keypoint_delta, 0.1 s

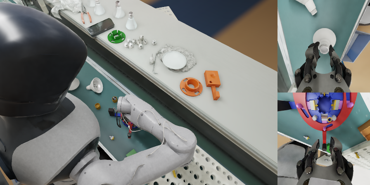R -49 944 355, 0 100 2, 99 0 -10, 34. L -523 948 710, 29 94 -18, -54 0 -84, 28. Camera 1065, 0 85 52, 100 0 0

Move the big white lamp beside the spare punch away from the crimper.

R500502498495500500504500499 L495511508516500524485500476
